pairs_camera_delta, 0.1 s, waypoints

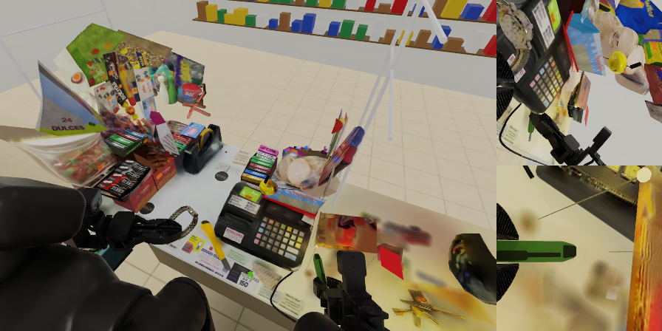R 209 324 636, -1 13 99, 100 0 1, 22. L -184 170 593, 99 6 15, 8 62 -78, 5. Camera 691, 0 -71 -70

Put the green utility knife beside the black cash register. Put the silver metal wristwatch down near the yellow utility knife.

R: position x=+0 y=+0 z=+1 rotation rx=-0.1 ry=+0.2 rz=-0.6 grip=-22 | L: position x=-22 y=+14 z=+100 rotation rx=-1.9 ry=-14.7 rz=+0.8 grip=-5
